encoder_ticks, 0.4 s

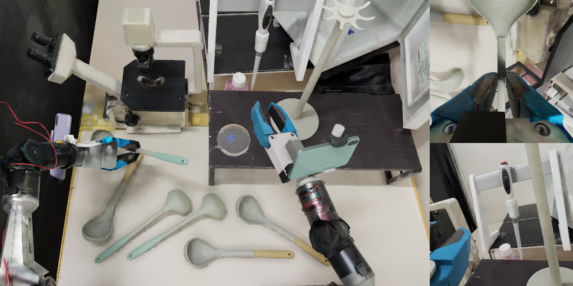R joints 22 55 -42 40 -12 112, 404 -148 369, 97 25 -2, 23 -94 -25, 31. L joints 12 86 -76 -33 63 81, 387 177 191, 42 -46 -79, 85 -13 52, 11. Camera -2 3 1046, 43 -5 -90, -4 -100 3
2299,2673,1567,2499,1913,3327,31,2187,3032,1184,1668,2762,2974,11

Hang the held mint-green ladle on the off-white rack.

2407,2733,1649,2362,1707,3521,30,2148,3043,1163,1582,2761,2764,0
